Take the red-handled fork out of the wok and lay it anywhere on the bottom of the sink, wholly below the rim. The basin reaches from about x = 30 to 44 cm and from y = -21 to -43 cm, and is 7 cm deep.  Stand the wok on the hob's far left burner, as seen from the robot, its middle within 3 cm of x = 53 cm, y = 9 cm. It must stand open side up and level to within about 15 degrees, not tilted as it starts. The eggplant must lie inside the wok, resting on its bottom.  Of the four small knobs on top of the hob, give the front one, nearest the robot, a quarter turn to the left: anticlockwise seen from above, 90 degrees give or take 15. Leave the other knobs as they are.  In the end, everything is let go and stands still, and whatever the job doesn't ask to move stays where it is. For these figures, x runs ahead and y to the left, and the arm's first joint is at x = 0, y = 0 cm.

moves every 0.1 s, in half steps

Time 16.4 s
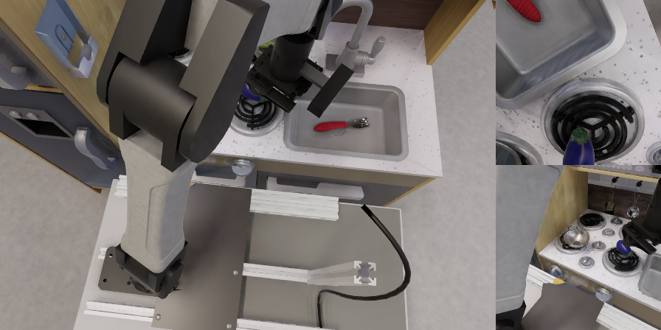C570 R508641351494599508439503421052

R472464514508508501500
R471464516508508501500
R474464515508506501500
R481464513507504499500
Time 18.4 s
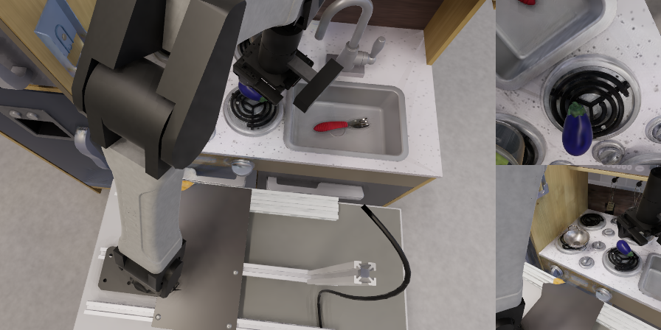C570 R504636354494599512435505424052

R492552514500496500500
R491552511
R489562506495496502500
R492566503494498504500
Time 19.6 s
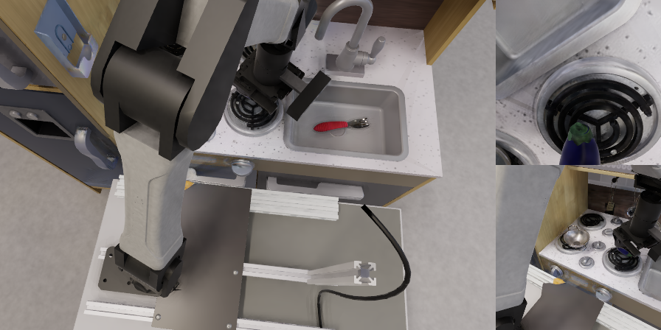C570 R502649357494599514437507423052

R497540501
R496538498
R495536496
R495532498
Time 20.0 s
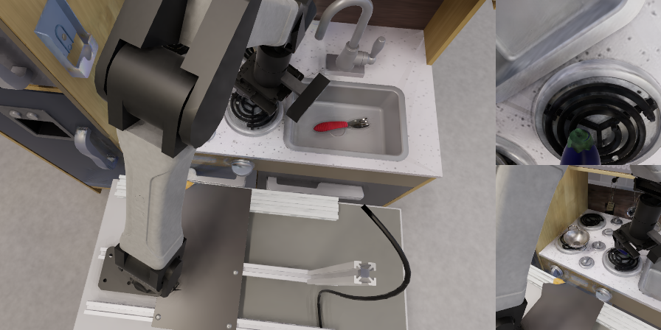C570 R502651357494599514437507423052

R496528498
R496528498
R496528498
R496528498495500502494
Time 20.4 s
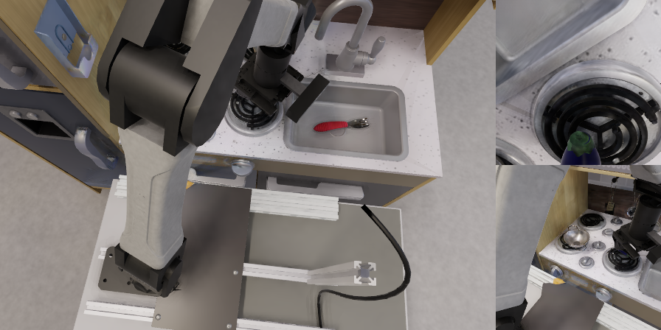C570 R502652357494599513437506423051

R497522497497500501494
R500510500500500500488
R502502501500500500488
R502500501500500500494
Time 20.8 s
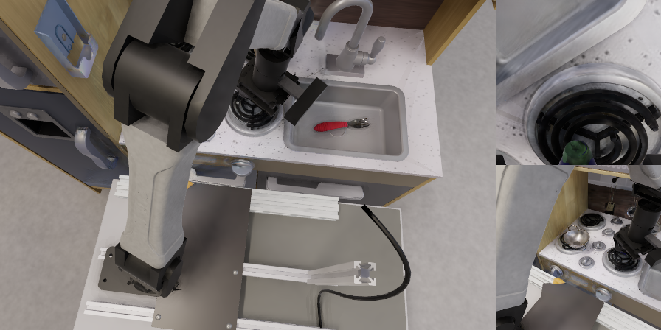C570 R501654357493599512437505423036

R502500501500500500488
R502500501500500500494
R502500501500500500488
R502500501500500500488
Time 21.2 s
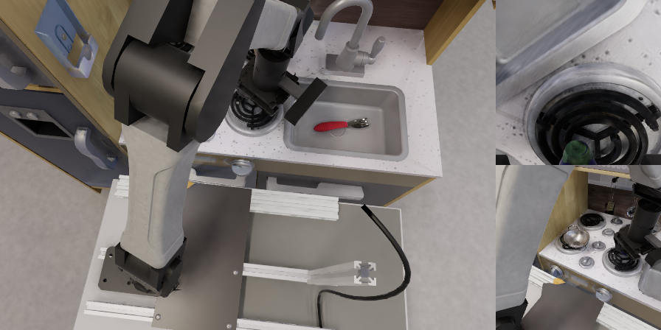C570 R501654357493599512437505423033

R502500501500500500494
R502500501500500500488
R502500501500500500494
R502500501500500500494
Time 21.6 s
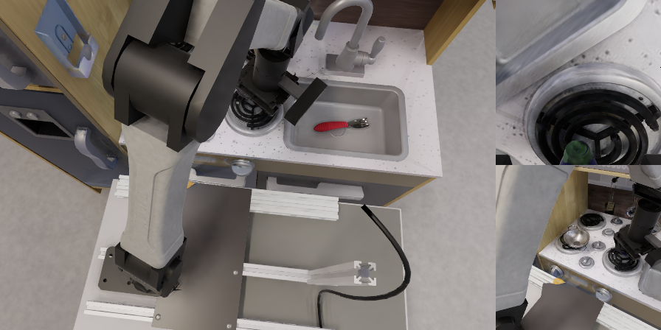C570 R501654357493599512437505423032

R502500501500500500494
R502500501500500500504
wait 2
R492458483509496495500
R482414468517490492500
R454388447522480486500
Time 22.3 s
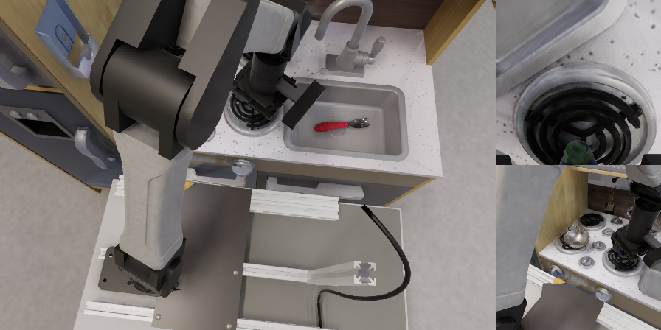C570 R499651353494599513438506422032

R438370448527474479500
R425400451523470477500
R418442453514470478500
R421472452508472477500
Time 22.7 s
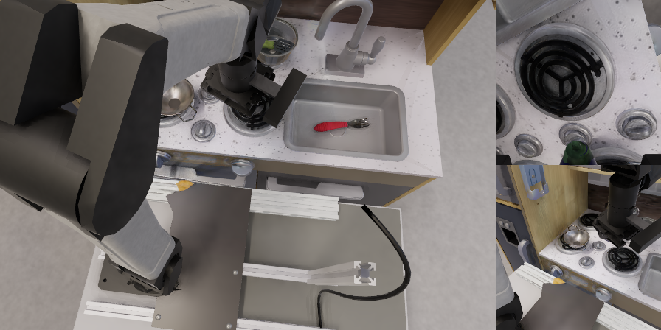C570 R487637346499597523451520415032

R448482464505480483500
R451478467508482482500
R447478466510480478500
R430478456508476477500
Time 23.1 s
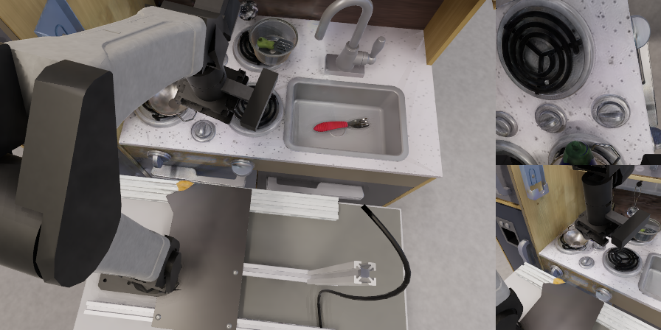C570 R476635340504597524464524410032

R451478467508484482500
R453490488503486484500
R450502500497488483500
R442508503494486484500
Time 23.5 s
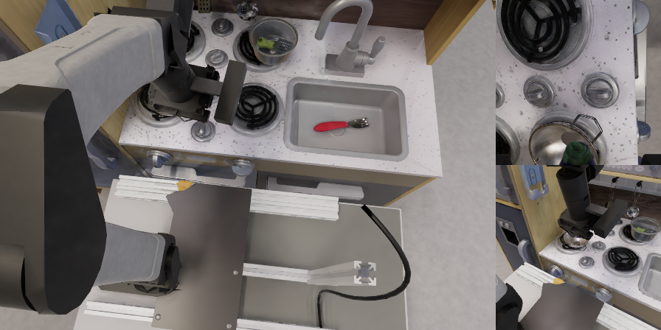C570 R467635338507597525476526407032

R467504505496494489500
R488498523498500490500
R495494535499502493500
R492496538498500495500
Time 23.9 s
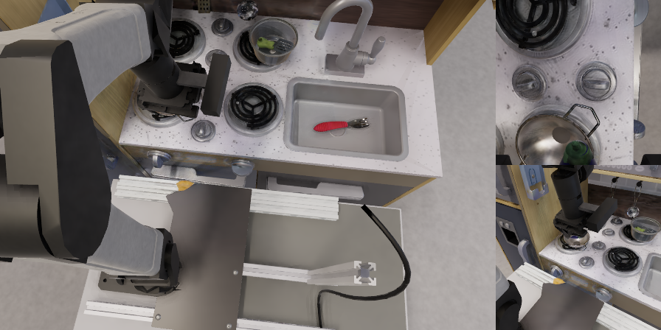C570 R462639340510598518481519404032

R492496532497500497500
R494494528
R493492525502500496500
R492492523502498496500
